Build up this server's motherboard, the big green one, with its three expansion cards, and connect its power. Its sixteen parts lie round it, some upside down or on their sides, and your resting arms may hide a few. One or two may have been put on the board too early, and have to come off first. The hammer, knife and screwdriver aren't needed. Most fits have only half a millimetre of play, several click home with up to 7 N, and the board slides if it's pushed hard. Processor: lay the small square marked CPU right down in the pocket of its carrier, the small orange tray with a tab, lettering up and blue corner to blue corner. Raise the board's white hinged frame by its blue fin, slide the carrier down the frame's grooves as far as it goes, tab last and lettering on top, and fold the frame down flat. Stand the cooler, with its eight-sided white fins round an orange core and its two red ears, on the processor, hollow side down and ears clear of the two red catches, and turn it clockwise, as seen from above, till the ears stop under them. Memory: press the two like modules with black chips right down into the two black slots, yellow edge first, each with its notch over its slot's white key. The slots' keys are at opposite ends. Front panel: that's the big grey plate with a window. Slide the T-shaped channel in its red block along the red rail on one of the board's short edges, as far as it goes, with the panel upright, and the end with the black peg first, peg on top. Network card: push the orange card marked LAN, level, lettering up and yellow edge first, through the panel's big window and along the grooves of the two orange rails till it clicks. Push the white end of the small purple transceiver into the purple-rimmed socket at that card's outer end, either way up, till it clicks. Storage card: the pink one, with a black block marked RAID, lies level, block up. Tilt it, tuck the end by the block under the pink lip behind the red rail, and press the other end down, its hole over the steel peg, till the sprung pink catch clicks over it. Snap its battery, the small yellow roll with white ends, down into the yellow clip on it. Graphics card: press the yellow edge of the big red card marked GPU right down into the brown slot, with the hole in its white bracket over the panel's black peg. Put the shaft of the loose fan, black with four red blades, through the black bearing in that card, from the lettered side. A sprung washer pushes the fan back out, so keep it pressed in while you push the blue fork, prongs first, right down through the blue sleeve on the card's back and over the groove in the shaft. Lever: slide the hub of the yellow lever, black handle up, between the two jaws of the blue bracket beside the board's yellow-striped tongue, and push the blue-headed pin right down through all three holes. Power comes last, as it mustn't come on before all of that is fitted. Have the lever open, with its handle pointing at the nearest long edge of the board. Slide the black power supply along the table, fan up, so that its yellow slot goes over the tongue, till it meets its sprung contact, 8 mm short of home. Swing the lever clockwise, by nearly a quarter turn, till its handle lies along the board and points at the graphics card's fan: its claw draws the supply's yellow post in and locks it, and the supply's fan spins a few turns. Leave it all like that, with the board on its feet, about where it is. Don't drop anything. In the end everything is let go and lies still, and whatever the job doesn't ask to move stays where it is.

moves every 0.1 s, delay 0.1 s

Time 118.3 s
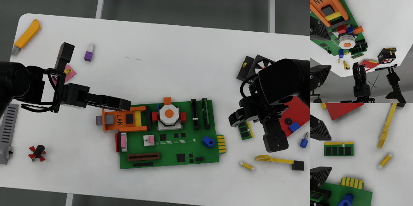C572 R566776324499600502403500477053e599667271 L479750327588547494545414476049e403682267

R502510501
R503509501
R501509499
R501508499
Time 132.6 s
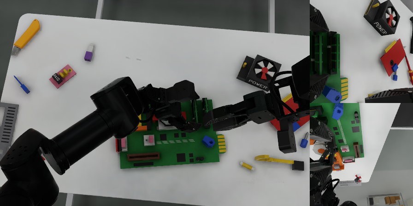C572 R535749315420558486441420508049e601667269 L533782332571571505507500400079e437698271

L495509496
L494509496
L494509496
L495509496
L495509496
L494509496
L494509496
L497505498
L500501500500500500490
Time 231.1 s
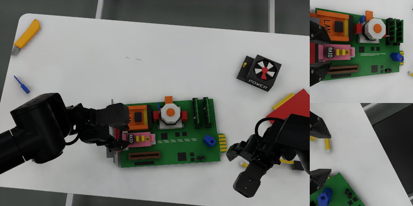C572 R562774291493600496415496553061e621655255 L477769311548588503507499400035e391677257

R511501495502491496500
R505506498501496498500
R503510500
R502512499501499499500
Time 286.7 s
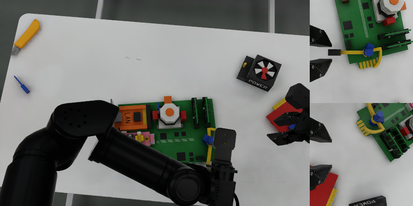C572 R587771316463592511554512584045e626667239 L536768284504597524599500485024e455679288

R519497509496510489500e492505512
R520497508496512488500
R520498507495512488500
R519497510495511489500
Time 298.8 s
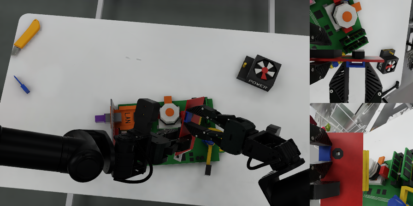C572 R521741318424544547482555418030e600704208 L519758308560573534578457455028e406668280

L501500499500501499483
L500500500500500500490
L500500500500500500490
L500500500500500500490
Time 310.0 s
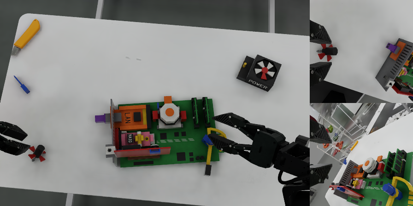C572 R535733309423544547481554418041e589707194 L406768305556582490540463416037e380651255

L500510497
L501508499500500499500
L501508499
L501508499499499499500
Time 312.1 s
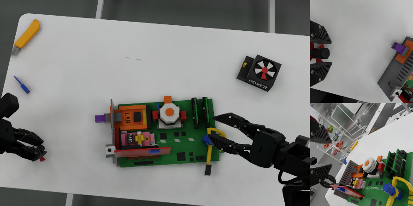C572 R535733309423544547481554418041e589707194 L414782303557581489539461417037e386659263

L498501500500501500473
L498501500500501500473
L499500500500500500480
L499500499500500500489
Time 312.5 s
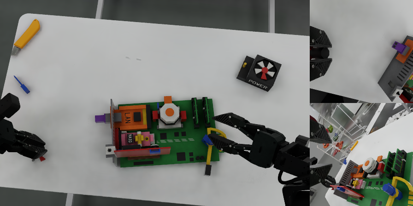C572 R535733309423544547481554418041e589707194 L414783304557581489538461416021e386659263

L499500499500500500489
L499500499500500500489
L499489499
L500477500
L501466502
L502461502
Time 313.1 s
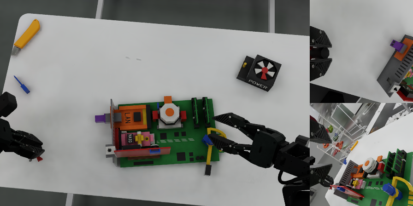C572 R535733309423544547481554418041e589707194 L414777303557581488539461416021e384655260

L502474503
L503490504
hold
L500501498
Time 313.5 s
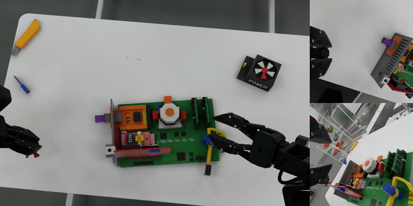C572 R535733309423544547481554418041e589707194 L414769304558581489539462416021e380650255

hold
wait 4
L515498503499499500490
L530496507498498500490
L537493510498498499490
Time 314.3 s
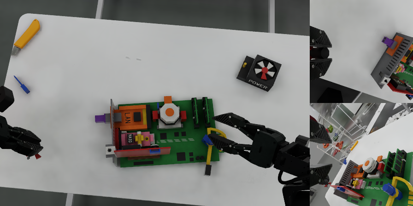C572 R535733309423544547481554418041e589707194 L417769303557581489540460418021e380650256

L536491512497497499490
L535490511495495500490
L535490511495495500490
L535489511495494499490
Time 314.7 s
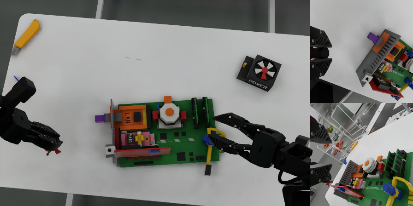C572 R535733309423544547481554418041e589707194 L431766307558581487545455423021e383649261

L535489510494493499490
L534489510493493500490
L534488511493493500490
L535488511492492500490e512503515
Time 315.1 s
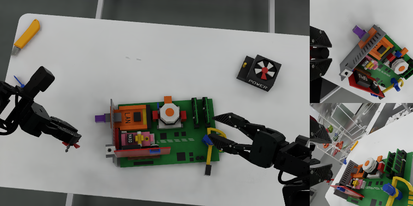C572 R535733309423544547481554418041e589707194 L445763310560579485553447433021e387648268

L531489510493493500490e511505513
L531490510493492499490
L532491511491490500490
L526493509493492500490
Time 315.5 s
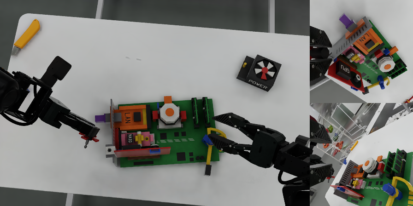C572 R535733309423544547481554418041e589707194 L458758313562577483560440447021e392648274

L527493510493493500490
L530493509490490501490
L525494509493493500490
L524496509493493500490
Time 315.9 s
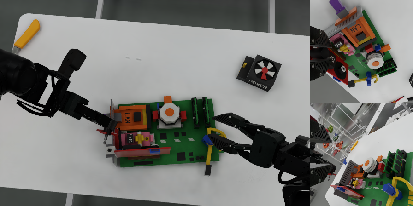C572 R535733309423544547481554418041e589707194 L470755316564575481565434462021e399649280

L529497509490489500490
L524496507494493500490e513509508
L521500508493493501490
L530501510490489500490
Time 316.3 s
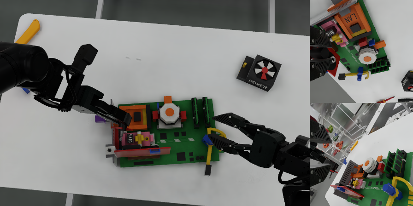C572 R535733309423544547481554418041e589707194 L479754318565573480569431478021e406652285

L525501508493493500490
L520508506494494500490
L526513509492491500490
L524514506493492500490
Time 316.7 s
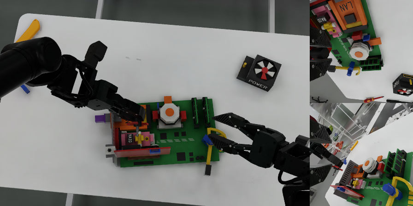C572 R535733309423544547481554418041e589707194 L490755321568570479571429494021e413656289

L514520503496495501490
L509523502497497501490
L510522500497498500490
L507518501
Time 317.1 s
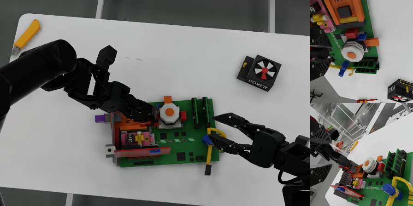C572 R535733309423544547481554418041e589707194 L497763322569569479571430503021e422662291

L503511501
L501509499
L500509498
L499510498
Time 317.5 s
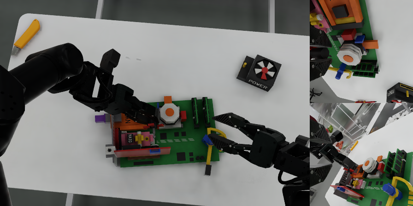C572 R535733309423544547481554418041e589707194 L499767322570569479571429504021e426666291

L499509498
L500509499e500509497
L500508498e500509496
L502506499
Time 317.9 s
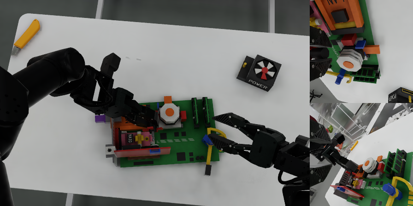C572 R535733309423544547481554418041e589707194 L498771321569569479571430504021e427668290

L501504500
L500502502
L501500502
hold
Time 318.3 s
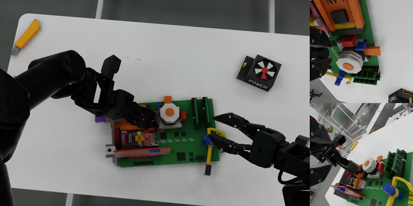C572 R535733309423544547481554418041e589707194 L498772320569569479571430504021e427670290

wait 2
L500499500
L500499498
L501499495
L501499494
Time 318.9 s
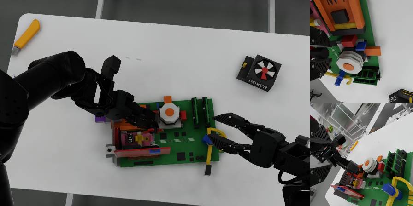C572 R535733309423544547481554418041e589707194 L498773320569569479571430504021e426670289

L501499496
L501499495
L501499494
L501499495
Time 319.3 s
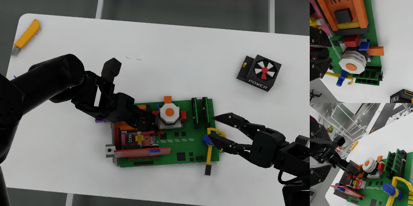C572 R535733309423544547481554418041e589707194 L499773318569569479571430504021e424669289

L501499495
L501499494
L500499494
L500500493
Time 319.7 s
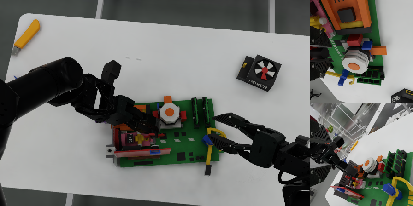C572 R535733309423544547481554418041e589707194 L499772316570569480571430505021e422669288

L501500491
L501500492
L500500491
L500501491
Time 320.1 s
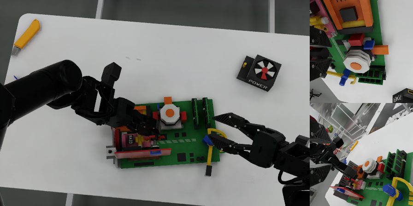C572 R535733309423544547481554418041e589707194 L499772314570569480571430504021e420669287

L499501494
L500500494
L500500493
L500501492499500500490
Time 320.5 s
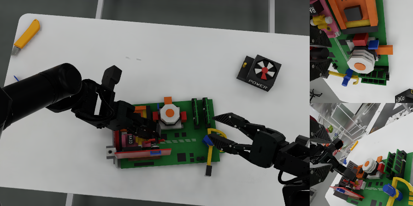C572 R535733309423544547481554418041e589707194 L499772312570569479571430504021e418669287

L500501492
L499501495
L499501496
L499500498
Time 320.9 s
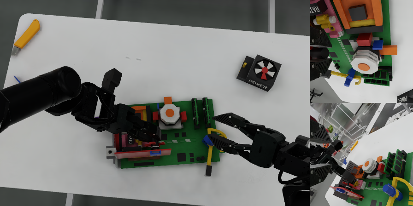C572 R535733309423544547481554418041e589707194 L500772310570569479571429505021e417669286

hold
hold
hold
L500501497
L500501496
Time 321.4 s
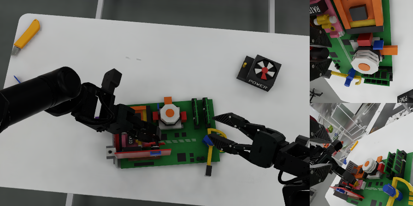C572 R535733309423544547481554418041e589707194 L500772310570569479571430505021e417669286

L500501495499501500490
L500501494
L500502495
L500502496
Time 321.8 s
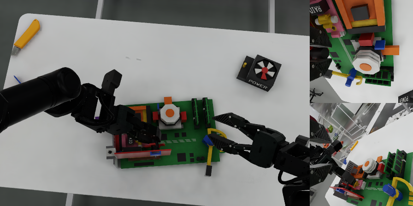C572 R535733309423544547481554418041e589707194 L500772309570568479571429505021e416669286

L500501496
L500501496
L500501496
L500501497
L499501498
L499501498
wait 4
L500500500
L500500501
L500500501500500500514
